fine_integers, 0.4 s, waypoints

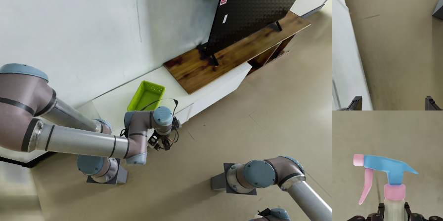R -249 -566 153, 15 9 -98, 85 49 18, 29. L 161 64 531, 0 1 -100, -92 -39 0, 87. Camera -125 44 1411, 47 1 -88, 7 -100 2
-24909,-56581,15329,15273,26363,2396,2864,16123,6358,53079,-26180,17292,88,8729

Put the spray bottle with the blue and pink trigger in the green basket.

-25028,-56815,16730,15151,26479,2308,2,16190,6426,53081,-26225,17290,28,8760
